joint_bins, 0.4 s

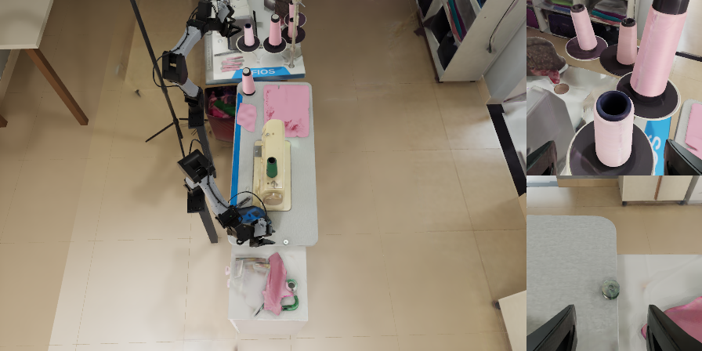R joints -55 102 44 19 -41 -29, 328 -502 80, 88 -10 -47, -10 -99 2, 46. L joints 66 67 63 -27 40 20, 238 498 303, 86 34 -39, 37 -93 2, 68. Camera 262 -1008 1647, 3 45 -89, 100 -8 -1

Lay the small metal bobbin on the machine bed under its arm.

130 139 130 136 130 130 120 128 128 128 128 128 128 177
